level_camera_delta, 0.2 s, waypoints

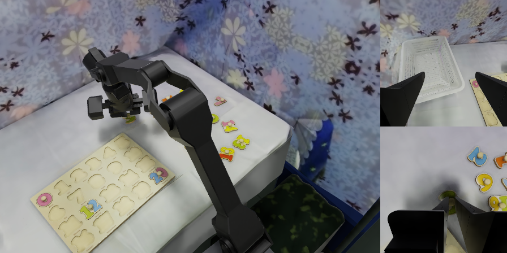R -198 650 634, -3 93 36, 99 -2 15, 7. L -485 409 236, -45 64 62, 80 -1 60, 86. Camera 698, -2 74 67, 100 3 0

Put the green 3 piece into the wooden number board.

R419504354500477498493 L500500500
